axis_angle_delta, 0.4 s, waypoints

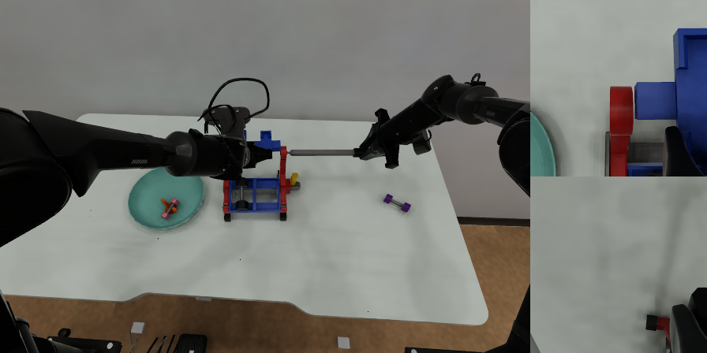R 470 -229 136, 16 40 -90, -98 -6 -20, 20. L 420 71 168, 67 2 -74, 7 -100 3, 27. Camera 10 -9 658, 58 3 -82, 6 -100 0

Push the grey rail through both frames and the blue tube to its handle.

right position: 0.0 0.0 0.4; rotation: -0.36 -0.64 0.68 1.3; gripper: 0.0
left position: 0.2 -0.4 -1.6; rotation: 0.81 0.36 0.45 2.0; gripper: 0.0
